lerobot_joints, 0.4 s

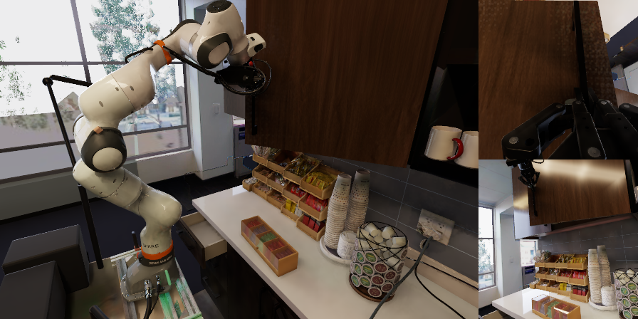R joints 24 -42 -24 -103 6 103 -32, 413 -34 822, 59 37 -72, -54 84 -1, 10. Camera -129 -869 929, 46 81 -36, 87 -50 0
{"j1.pos": 24.2, "j2.pos": -42.2, "j3.pos": -23.8, "j4.pos": -102.7, "j5.pos": 6.3, "j6.pos": 102.5, "j7.pos": -32.2, "grip.pos": 11}

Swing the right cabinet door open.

{"j1.pos": 25.2, "j2.pos": -46.7, "j3.pos": -27.6, "j4.pos": -102.4, "j5.pos": 7.8, "j6.pos": 96.7, "j7.pos": -38.9, "grip.pos": 0}
